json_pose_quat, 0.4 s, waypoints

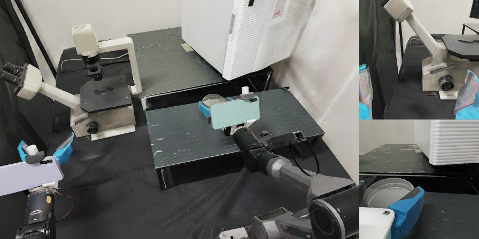R 422 -278 185, 98 -8 -18, -8 -100 -1, 94. L 425 283 204, 100 -4 -7, -4 -100 0, 109. Camera -115 31 776, 63 -20 -75, -31 -95 -1
{"right": {"position": [0.422, -0.278, 0.185], "rotation": [0.023, 0.768, -0.032, 0.639], "gripper": 0.094}, "left": {"position": [0.425, 0.283, 0.204], "rotation": [0.014, 0.733, -0.012, 0.680], "gripper": 0.109}}

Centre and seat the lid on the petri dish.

{"right": {"position": [0.404, -0.277, 0.174], "rotation": [0.023, 0.770, -0.029, 0.637], "gripper": 0.092}, "left": {"position": [0.426, 0.292, 0.213], "rotation": [0.005, 0.724, -0.003, 0.690]}}
